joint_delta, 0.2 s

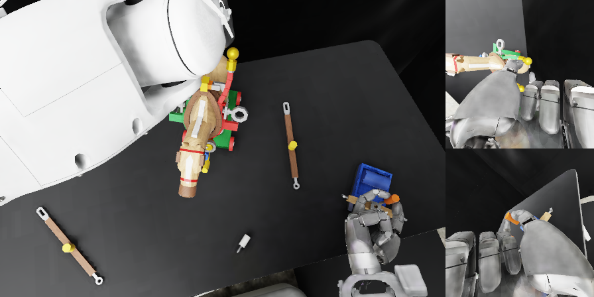R joints -15 -49 52 117 100 59 -1, 289 -326 133, 50 -86 12, -86 -51 1, 11, tips -36 -91 190, -35 -109 191, -18 -80 94, 2 -81 88, 23 -81 82. L joints 129 -16 -34 80 -114 20 6, 590 23 340, 53 36 -76, 58 -82 1, 32, tips -41 80 195, -40 119 195, -17 77 97, 3 78 91, 24 78 85. Camera 265 36 727, 33 -7 -94, -21 -98 0

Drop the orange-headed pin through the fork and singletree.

R490512509501500497500489t500500500l500500500 L500500500500500500500501t500500500i500499500l500500500
